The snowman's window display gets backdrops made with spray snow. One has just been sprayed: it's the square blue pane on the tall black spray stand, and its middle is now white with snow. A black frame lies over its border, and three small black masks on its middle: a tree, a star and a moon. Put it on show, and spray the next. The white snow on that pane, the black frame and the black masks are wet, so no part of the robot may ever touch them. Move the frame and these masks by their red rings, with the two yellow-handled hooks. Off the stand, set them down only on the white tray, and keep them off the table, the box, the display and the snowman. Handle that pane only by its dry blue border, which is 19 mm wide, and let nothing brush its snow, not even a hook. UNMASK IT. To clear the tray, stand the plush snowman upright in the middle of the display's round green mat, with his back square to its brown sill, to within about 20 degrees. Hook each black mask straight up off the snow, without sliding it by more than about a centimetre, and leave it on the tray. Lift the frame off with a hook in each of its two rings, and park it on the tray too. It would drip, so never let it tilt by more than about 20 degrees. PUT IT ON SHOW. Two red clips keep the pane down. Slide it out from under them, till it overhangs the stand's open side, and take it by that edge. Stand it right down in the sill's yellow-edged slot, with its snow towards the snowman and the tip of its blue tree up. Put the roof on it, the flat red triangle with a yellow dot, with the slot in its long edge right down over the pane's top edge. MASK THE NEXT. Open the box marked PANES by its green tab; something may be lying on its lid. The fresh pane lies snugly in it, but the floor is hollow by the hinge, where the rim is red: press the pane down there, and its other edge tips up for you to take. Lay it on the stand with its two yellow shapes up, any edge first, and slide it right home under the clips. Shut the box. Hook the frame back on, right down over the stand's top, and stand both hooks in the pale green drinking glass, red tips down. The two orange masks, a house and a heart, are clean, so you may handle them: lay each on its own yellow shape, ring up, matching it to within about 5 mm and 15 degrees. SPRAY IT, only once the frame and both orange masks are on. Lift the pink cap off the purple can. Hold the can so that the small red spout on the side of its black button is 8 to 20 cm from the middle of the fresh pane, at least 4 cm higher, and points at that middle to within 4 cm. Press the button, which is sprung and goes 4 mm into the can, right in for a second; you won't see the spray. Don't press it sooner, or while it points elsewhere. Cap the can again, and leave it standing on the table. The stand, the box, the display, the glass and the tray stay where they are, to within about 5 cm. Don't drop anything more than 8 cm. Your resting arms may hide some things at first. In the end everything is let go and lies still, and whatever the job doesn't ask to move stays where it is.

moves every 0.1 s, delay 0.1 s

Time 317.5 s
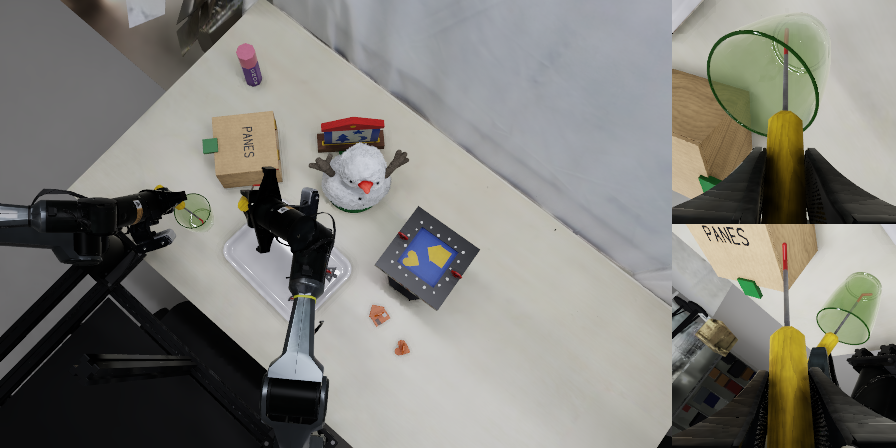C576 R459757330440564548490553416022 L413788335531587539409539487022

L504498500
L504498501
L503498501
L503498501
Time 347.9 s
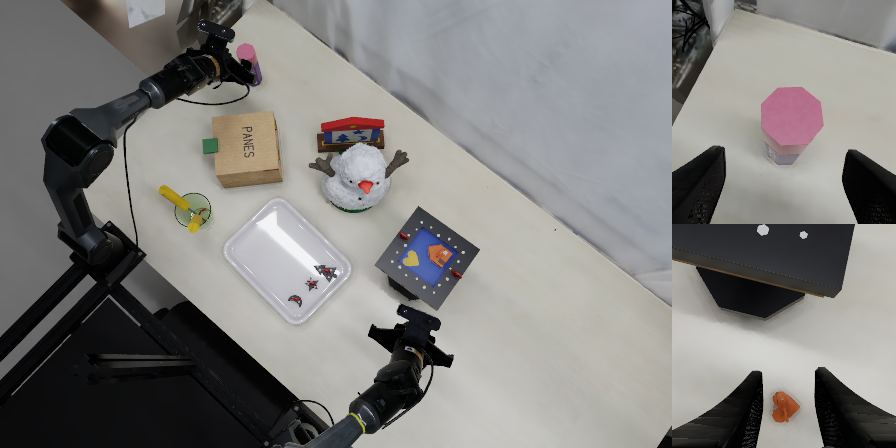C576 R540783267522588543594493467030 L445783420524576560592501462070

R495529488497491505500
R496524490498492504500
R497521491499494503500
R498521491499493503500
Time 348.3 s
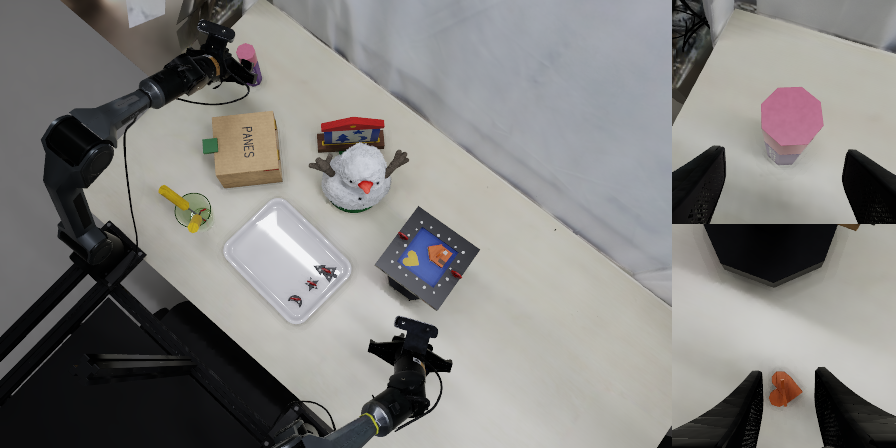C576 R539792263513590542597496477030 L445783420524576560592501462070

R498518493499494502500
R499515494499496502500
R499513495499497502500
R499512495
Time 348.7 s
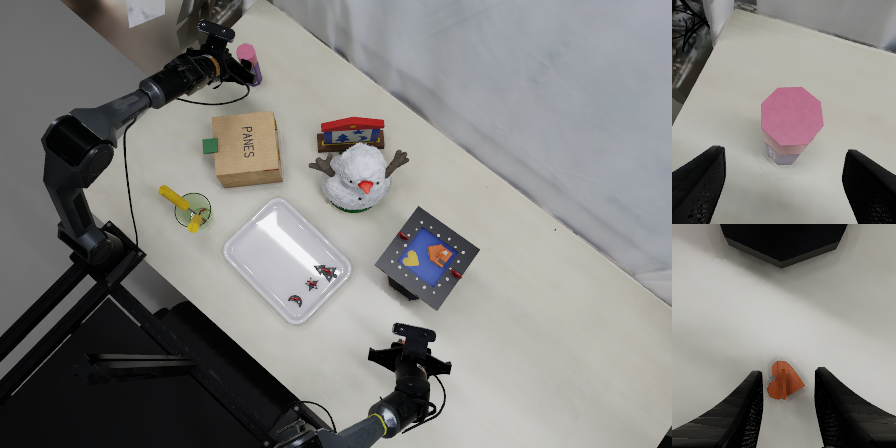C576 R539797260509591541599498484030 L445783420524576560592501462070

R499511495499498501500
R499511495499498501500
R499511495499498502500
R499508497
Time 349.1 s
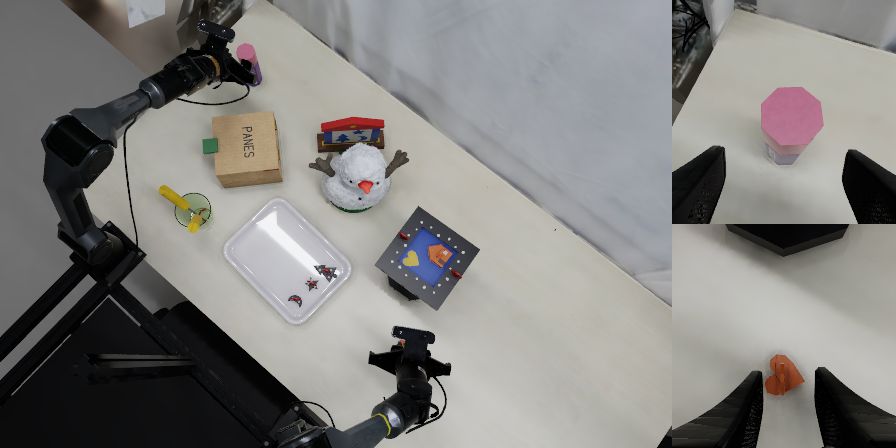C576 R539800259507591541599498487030 L445783420524576560592501462070

R499505498
R498503499
R498503499
R498503499
R498503499
R499502499
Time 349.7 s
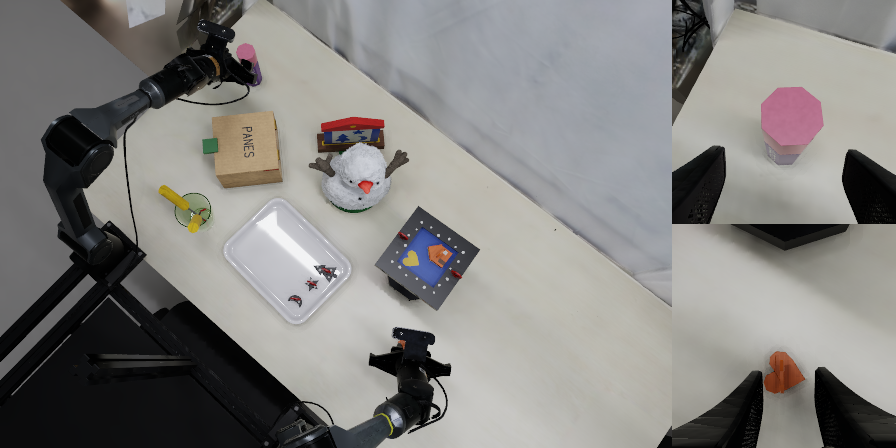C576 R539801258506591540599499488030 L445783420524576560592501462070

hold
hold
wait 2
R498509502
R497515504
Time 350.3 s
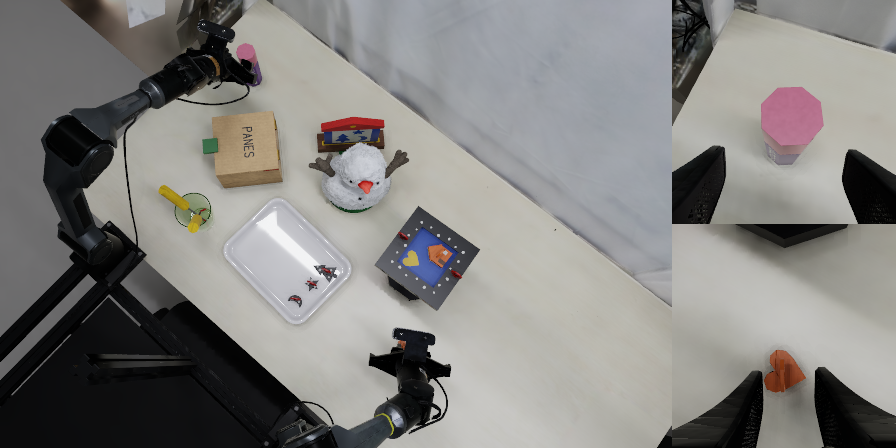C576 R538802258505591540599500487030 L445783420524576560592501462070

R498515504
R499513504
R499512504
R499511504
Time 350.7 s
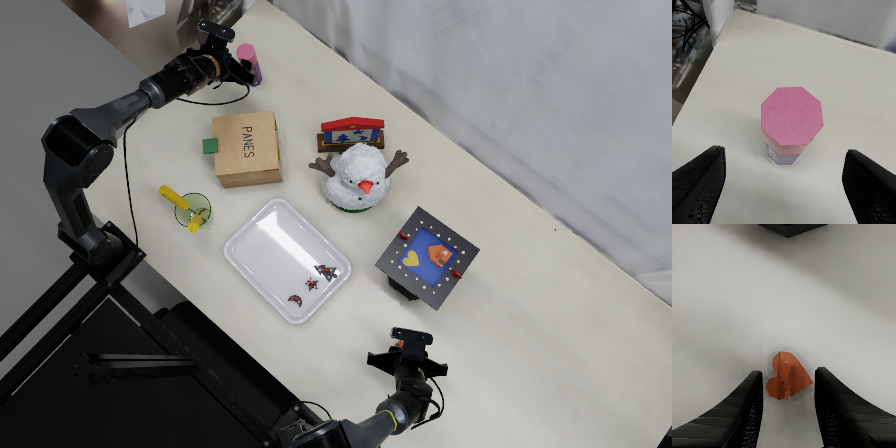C576 R538807259505591540599500486030 L445783420524576560592501462070

R499509503
R500508503
R500508502
R499509502
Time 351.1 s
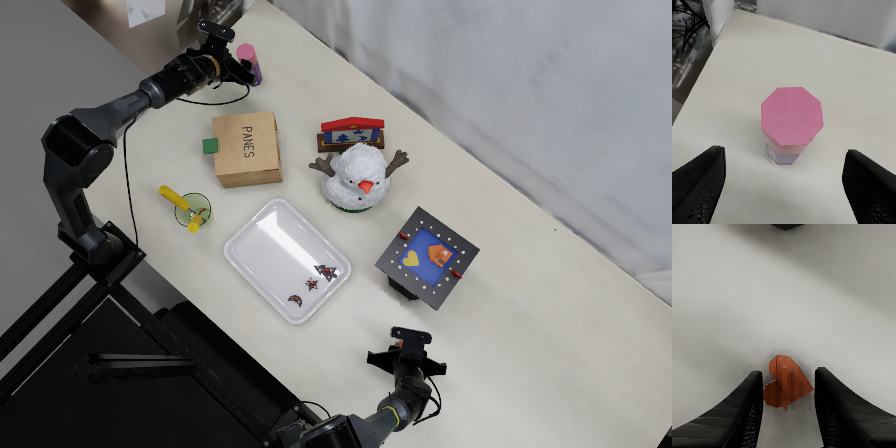C576 R538810259506591540599500486030 L445783420524576560592501462070

R499507502
R499504502500499499495
R499501502500499499495
R499500501500499500490
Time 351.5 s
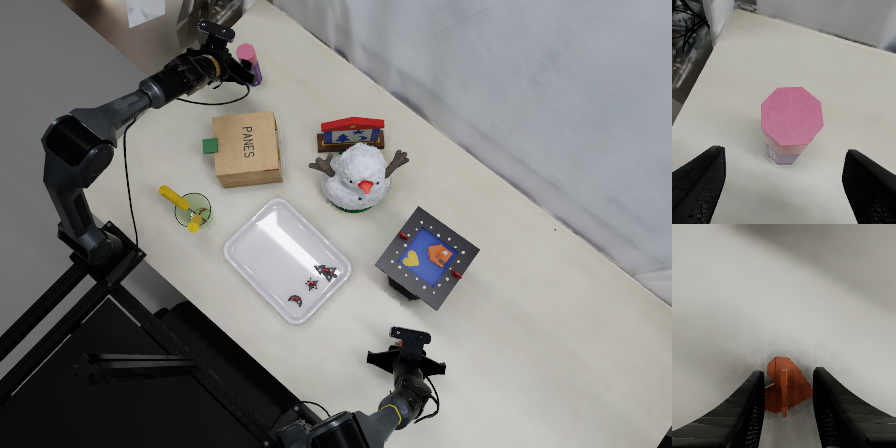C576 R538812259507591540599499486026 L445783420524576560592501462070

R498500501500499500490
R498500501500499500490
R499500501500499500492
R499500501500499500493
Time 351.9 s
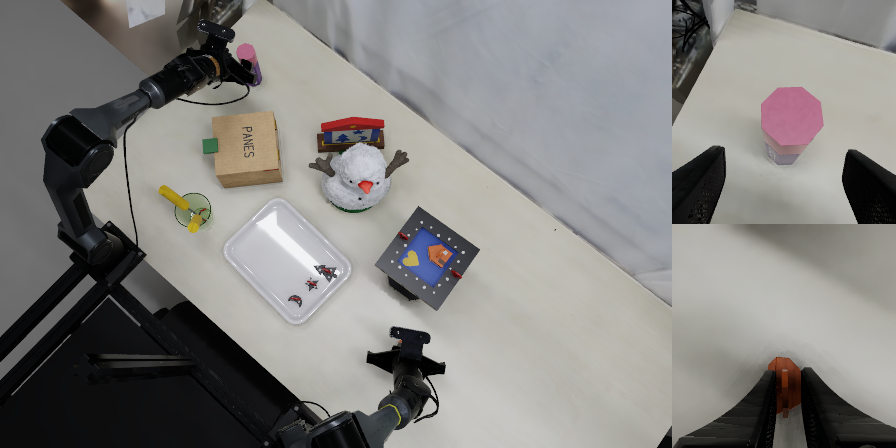C576 R538812259506591540599499486012 L445783420524576560592501462070

R499500501500499500495
R499500501500499500495
hold
hold
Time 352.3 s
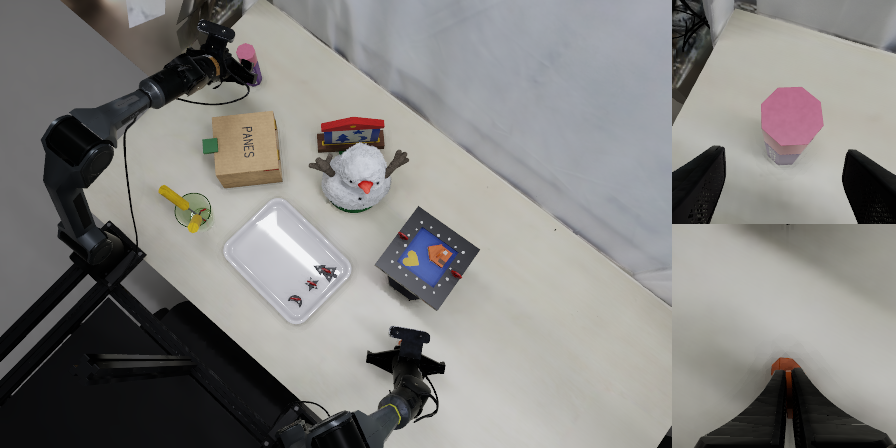C576 R538812259506591540599499487003 L445783420524576560592501462070

hold
R500500500500500500505
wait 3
R500486500
R499472500
R498455510503501501500
R499443520505502502500
R496436525505504503500
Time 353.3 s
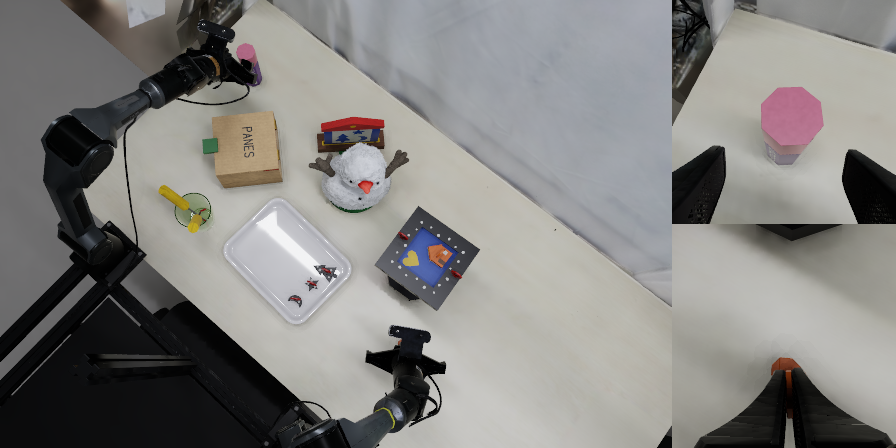C576 R537802262506591542599500486003 L445783420524576560592501462070

R493434525504504503500
R491433523502505502500
R490433522501505502500
R492435525499506501500
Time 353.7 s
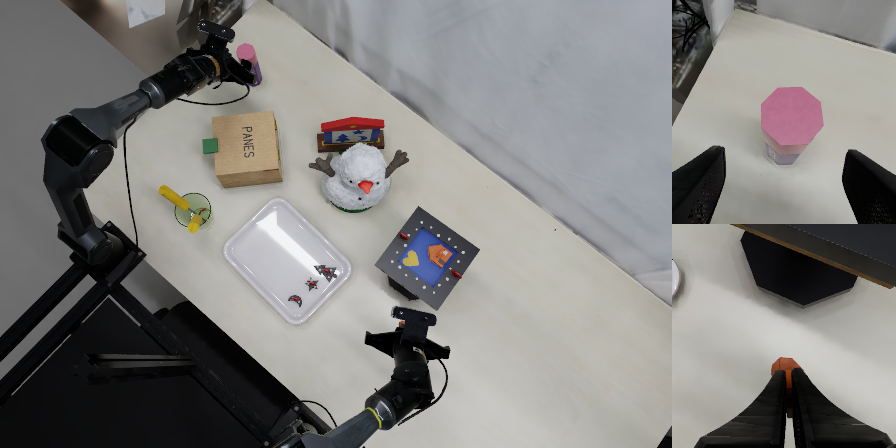C576 R535784269505589544598504483003 L445783420524576560592501462070

R494437529498507500500
R499452533498509499500
R504465535498510498500
R508476536497509499500
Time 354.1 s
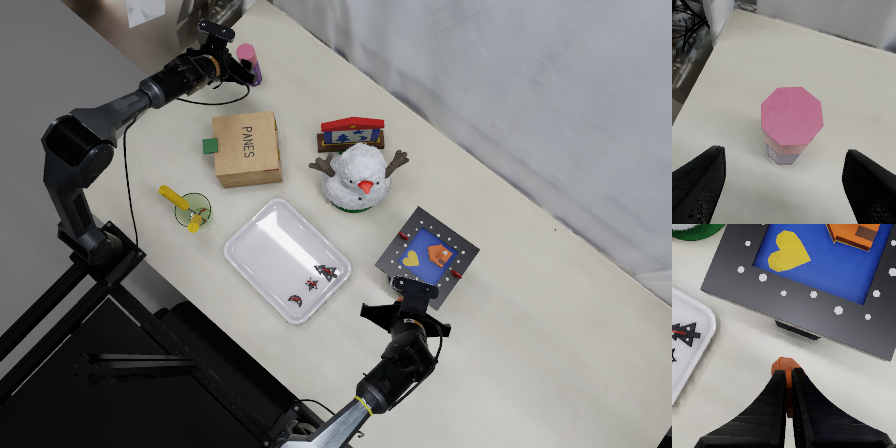C576 R533766280507590542597504477003 L445783420524576560592501462070

R510485536497509499500
R510490533499508498500
R510493528500507497500
R509494524500506497500
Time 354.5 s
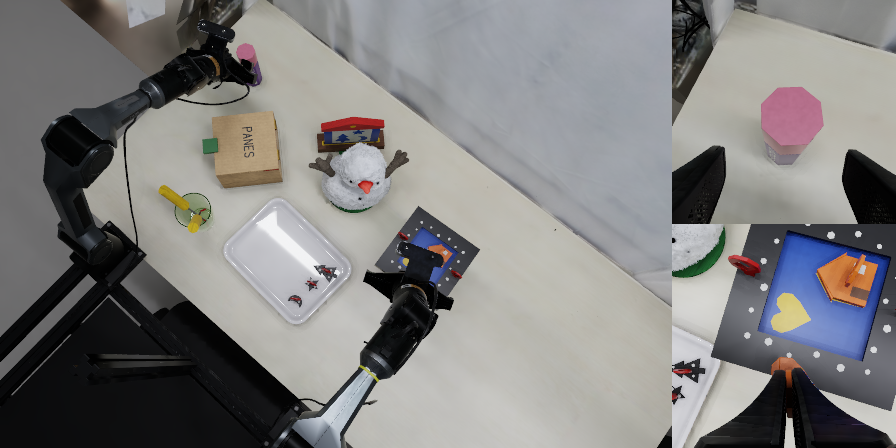C576 R535763292511592538595502468003 L445783420524576560592501462070

R508493517501504497500
R508496512501503498500
R508499510
R508501510
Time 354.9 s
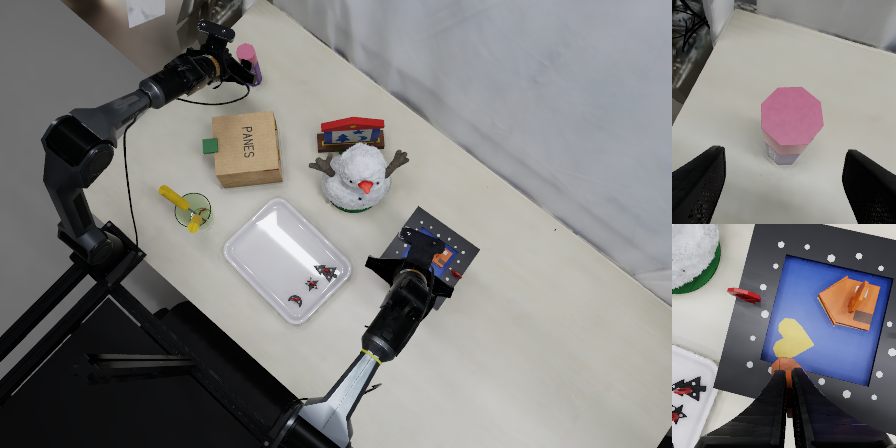C576 R536764298512592537594501465003 L445783420524576560592501462070

R508500510502501498500
R508499510503501497500
R508498510503501497500
R508498510503501497500
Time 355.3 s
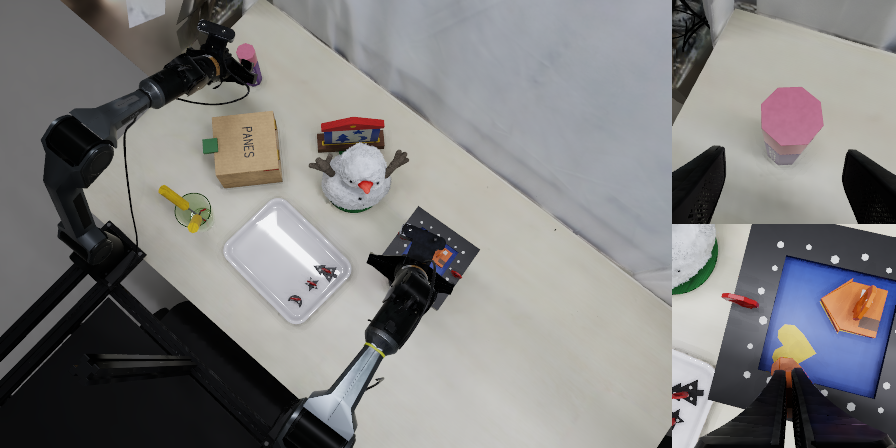C576 R537766299512593536594502465003 L445783420524576560592501462070

R508497509502501497500
R507495507502501497500
R506493506503501497500
R506492505503501498500
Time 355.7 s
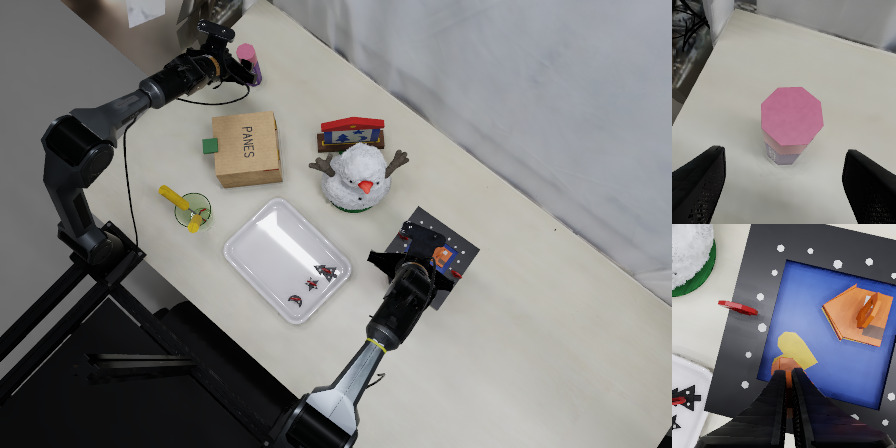C576 R537768301512593536594501466003 L445783420524576560592501462070

R506492505503501498500
R506492504503501498500
R505493503502501498500
R503496502
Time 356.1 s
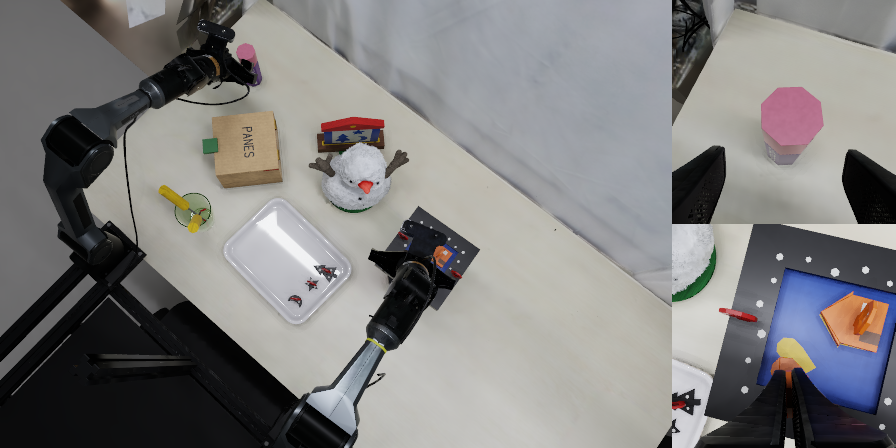C576 R538767301513592537594501465003 L445783420524576560592501462070

R502497501
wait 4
R501503502
R501505504500501500500
R502508506501502501500
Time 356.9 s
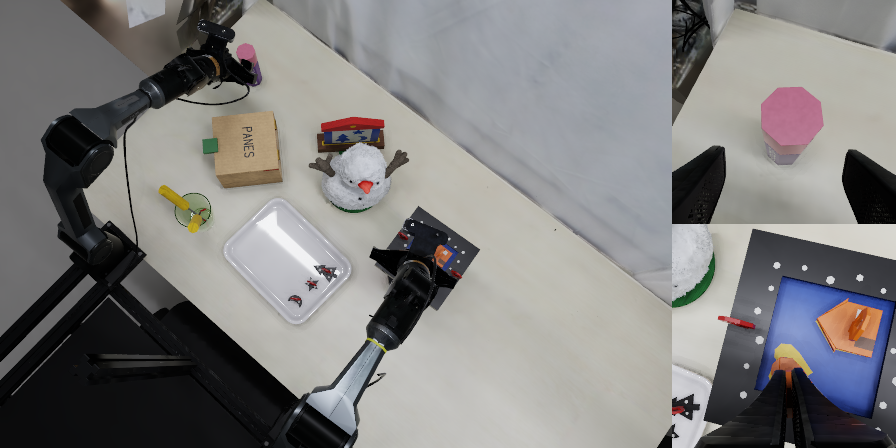C576 R539767302514591538593500464003 L445783420524576560592501462070

R503509507
R501510506
R500510503
R499510502
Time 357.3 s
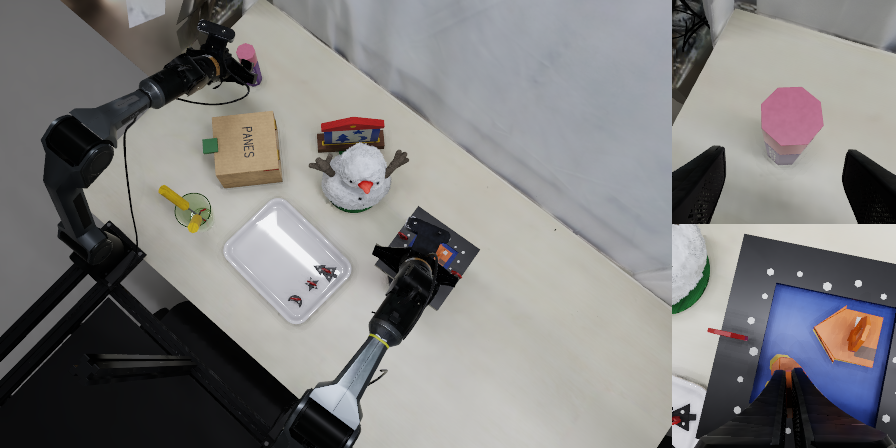C576 R540769304515591538593500463003 L445783420524576560592501462070

R497512500
R496514499
R496515499
R496513499
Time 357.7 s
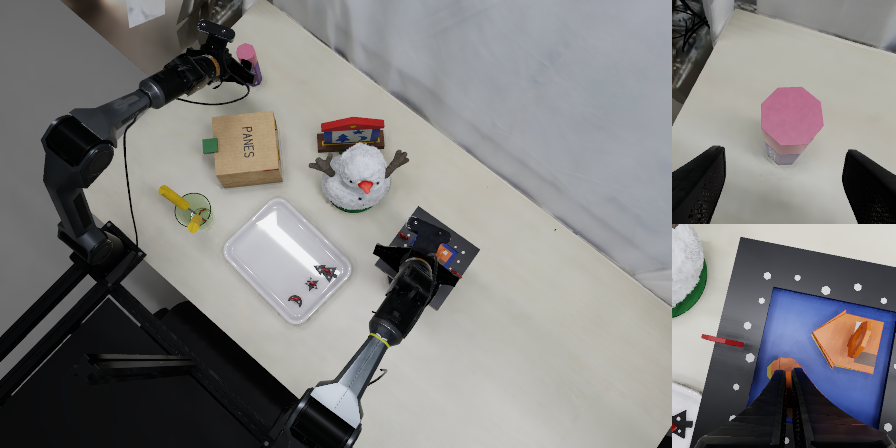C576 R541770304516591539593500462003 L445783420524576560592501462070

R496510499
R496508499
R495507499
R495507498
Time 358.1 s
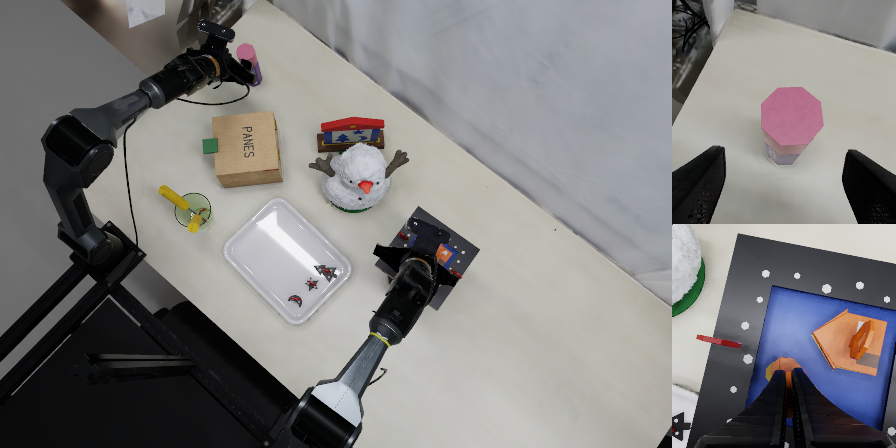C576 R541771304516591539593500462003 L445783420524576560592501462070

R495507498
R496505499
R498503500
R498501500
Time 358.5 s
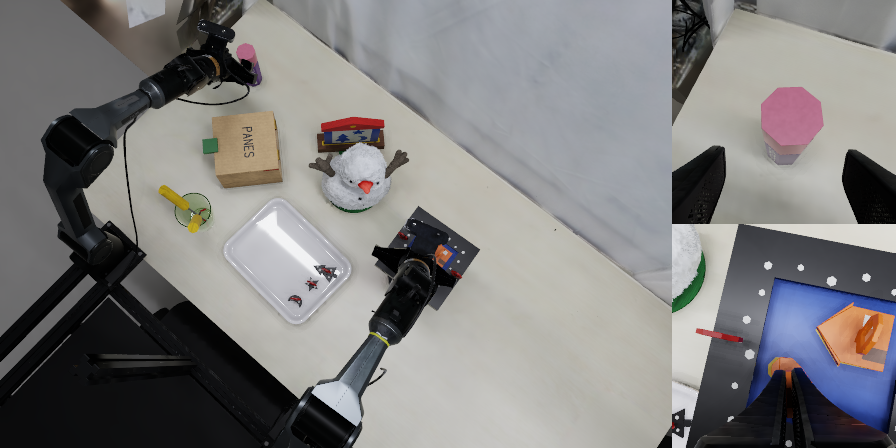C576 R540773304515591538593501462003 L445783420524576560592501462070

hold
hold
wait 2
R500500500500501500514 L506507506500497500500
R500500500500501500511 L511514512500494500500
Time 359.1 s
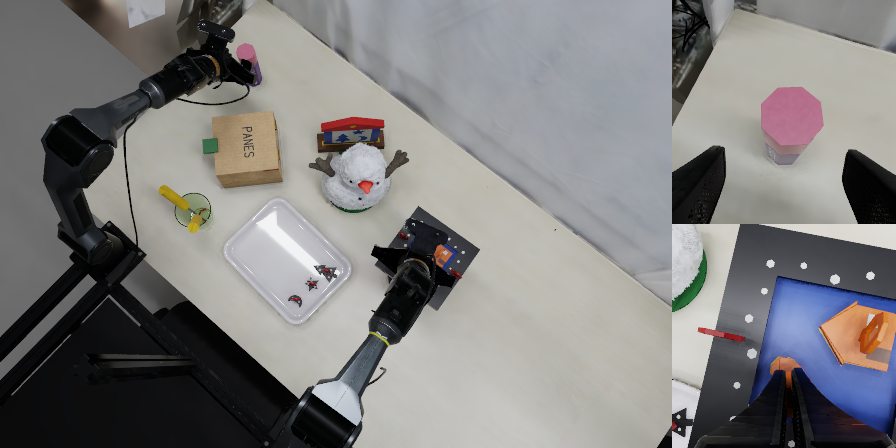C576 R540773304514591538593501463005 L445783420524576560593500462070

R500500500500501500506 L513518517499493500500
L514517517500494501500
R501489498 L510514517500496501500
R501478496 L507510517
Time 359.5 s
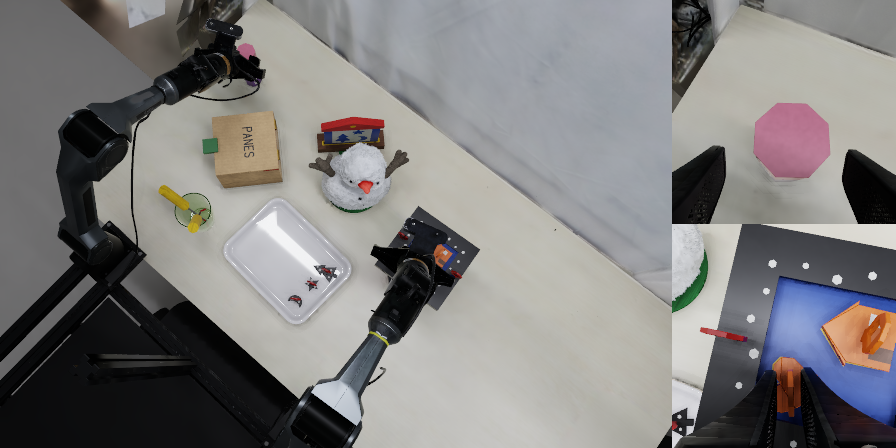C576 R539773304514591538593501463013 L448789426520577561595500469070

R498466489501501499540 L505506512500499500495
R496457483503501499540 L502503507500500500495
R497465485503501499527 L501501503500500500492
R494474477506501498508 L500501503500500500492
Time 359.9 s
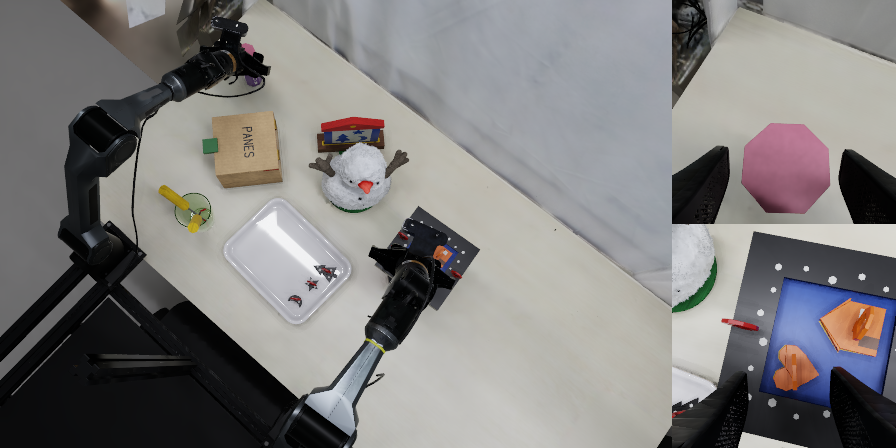C576 R538765302515591539593501462051 L450791428519577561595500470064

R490482469508501497500 L501501503500500500492
R486485462511501496500 L501500502500500501492
R485487462512502494500 L501500502500500501492
R485488463513503493500 L500500501500500500492
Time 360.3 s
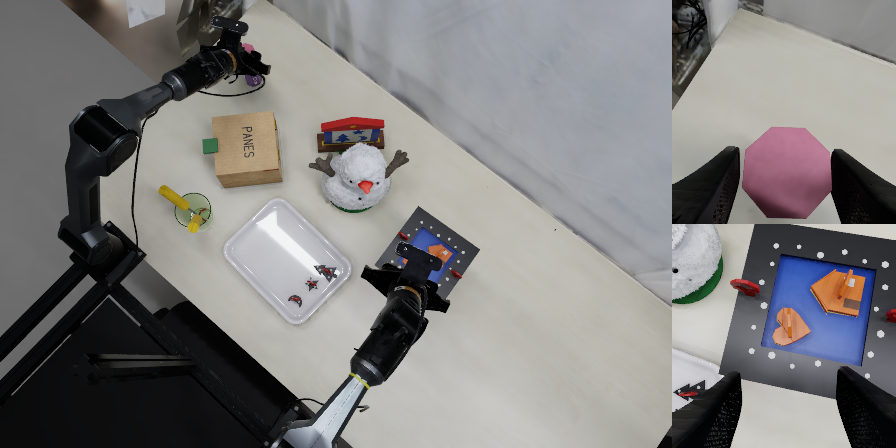C576 R533759289518586548592502461055 L450791429519577561595501470050

R486489465512503493500 L500501500500500500492
R491491476509502495500 L500501500500500500492
R493492480508502495500 L500501500500500500492
R493493482507502495500 L500501499500500500492
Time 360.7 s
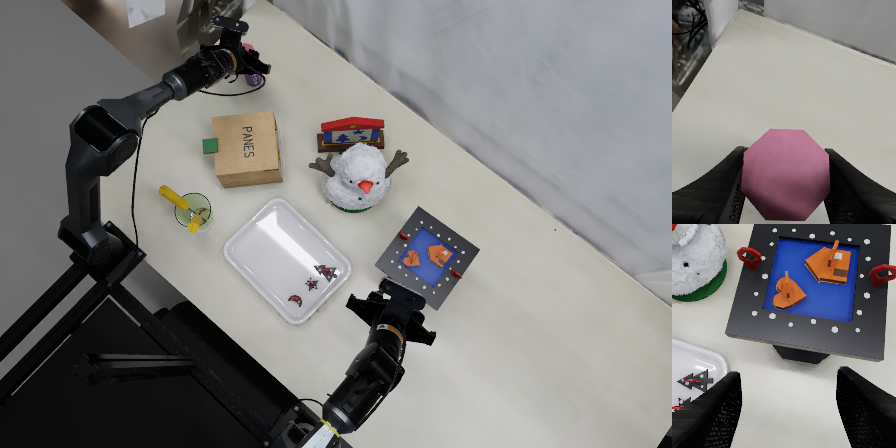C576 R529758280523580555591502459055 L450791429519577561595501470042

R493494483507502495500 L500501500500500500495
R494495486506502496500 L500501500500500500495
R496495488505501496500 L500501500500500500506
R497495490504501497500
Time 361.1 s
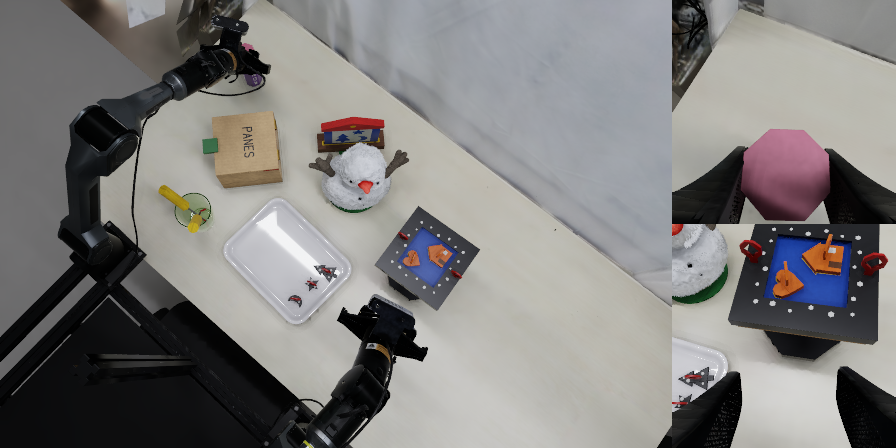C576 R525757274528575560590501457055 L450791429519577561595501470042

R498495491504501497500
R498495492503501497500
R498496492503502497500
R497496492503502497500
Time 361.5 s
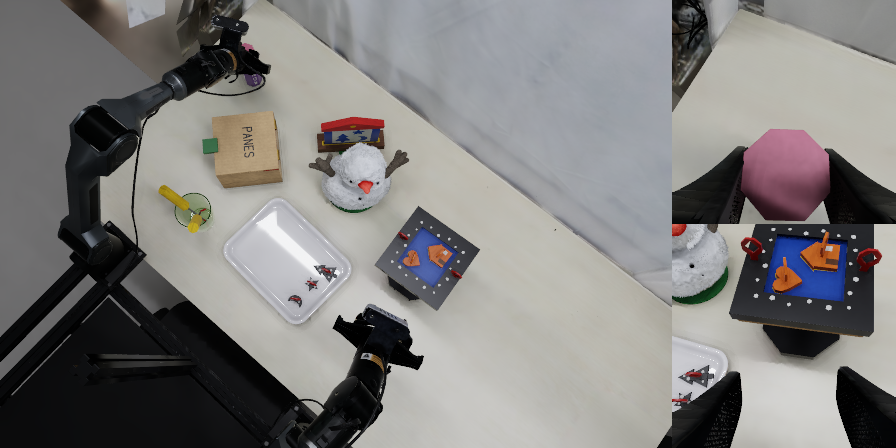C576 R524757272529573562590500457055 L450791429519577561595501470042

R499496494503501498500
R501496497
R502496498
R501496499
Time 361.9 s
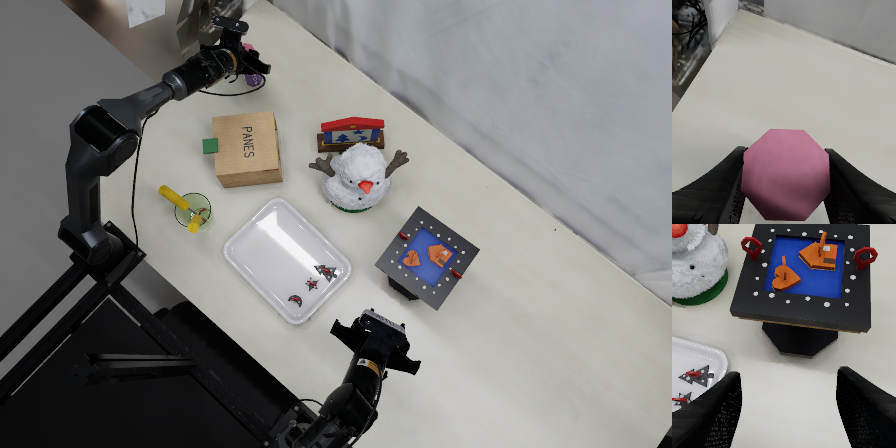C576 R523757271530572563590500456055 L450791429519577561595501470042

R501497499
R501497499
R501498499
hold
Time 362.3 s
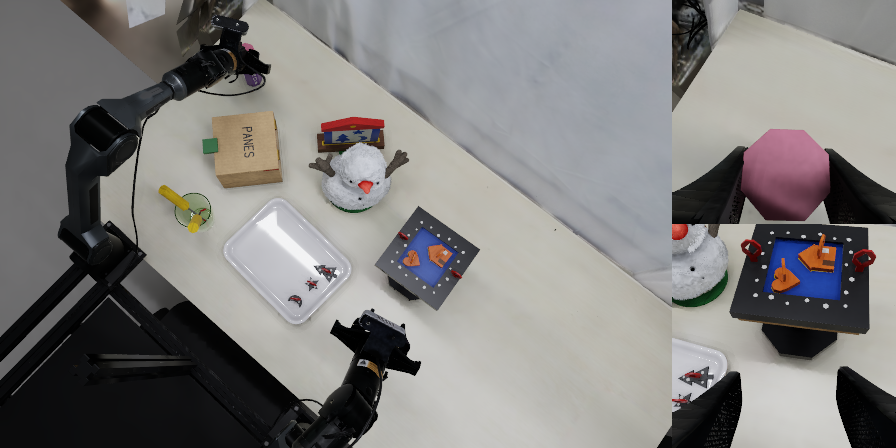C576 R524756270531571563590500456055 L450791429519577561595501470042

hold
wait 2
L500494499
L500487499
L500481499
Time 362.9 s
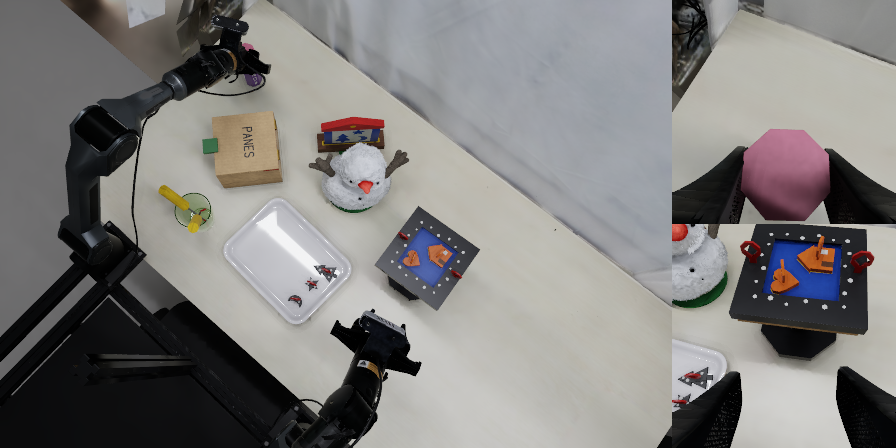C576 R524756270531571563590500456055 L450791429519577561595501470042

L499475499
L500468500
L501463500
L507459499
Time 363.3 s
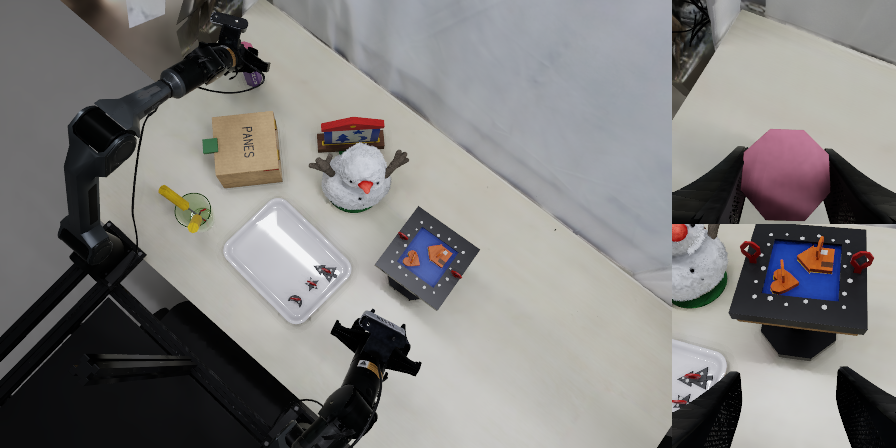C576 R524756270531571563590500456055 L450787429518578560595501470042

L512457497502501498500
L525469494
L537481489502500499500
L543493487
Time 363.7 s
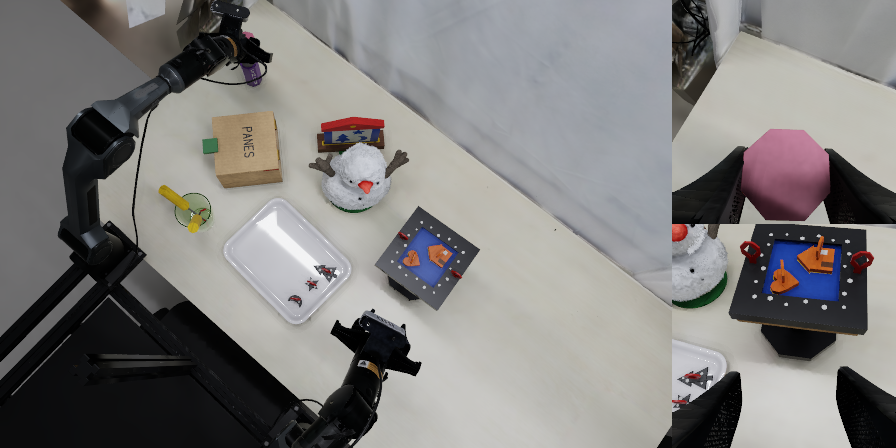C576 R524756270531571563590500456055 L456778428519577561595501470042

L539509489500499501500
L534518492499498501500
L530523495499497502500
L520513497
